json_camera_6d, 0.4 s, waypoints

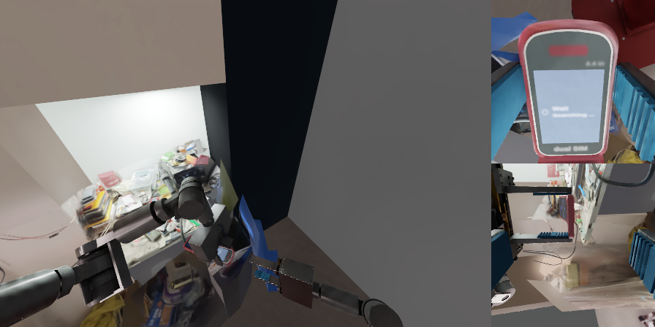R 36 328 527, -89 -7 46, 19 84 50, 74. L -76 310 574, 20 84 50, -36 54 -76, 51. Base. Camera 757, 0 -81 -58
{"right": {"position": [0.036, 0.328, 0.527], "rotation": [0.421, -0.531, 0.736, 0.191, 0.845, 0.500], "gripper": 0.074}, "left": {"position": [-0.076, 0.310, 0.574], "rotation": [0.910, 0.030, -0.413, -0.362, 0.542, -0.759], "gripper": 0.051}, "base": [0.000, 0.000, 0.000]}

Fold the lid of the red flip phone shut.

{"right": {"position": [0.036, 0.328, 0.526], "rotation": [0.421, -0.530, 0.736, 0.188, 0.845, 0.500], "gripper": 0.074}, "left": {"position": [-0.054, 0.314, 0.567], "rotation": [0.886, 0.079, -0.457, -0.427, 0.522, -0.738], "gripper": 0.011}, "base": [0.000, 0.000, 0.000]}
